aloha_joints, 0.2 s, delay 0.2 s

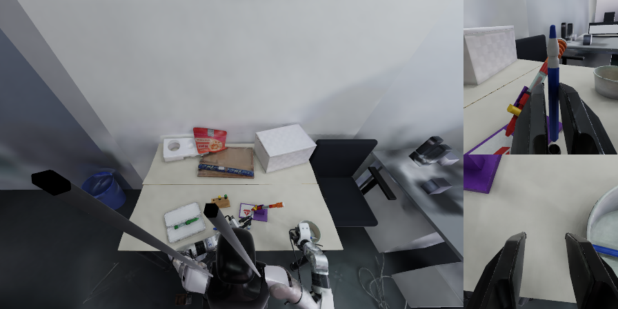R joints 20 -52 -45 -28 69 64 10, 211 -294 89, 70 14 -70, 7 -99 -13, 28. L joints -40 38 -63 -12 -37 -17 12, 263 -74 148, 54 -83 14, -84 -54 -1, 7. Camera -77 16 1019, 66 0 -75, 1 -100 0
[-0.703, 0.657, -1.103, -0.210, -0.640, -0.293, 0.214, 0.09, 0.346, -0.914, -0.788, -0.482, 1.198, 1.121, 0.182, 0.34]

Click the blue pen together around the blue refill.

[-0.703, 0.657, -1.103, -0.210, -0.640, -0.293, 0.214, 0.00, 0.460, -0.349, -0.235, -0.600, 0.460, 0.236, 0.489, 0.35]
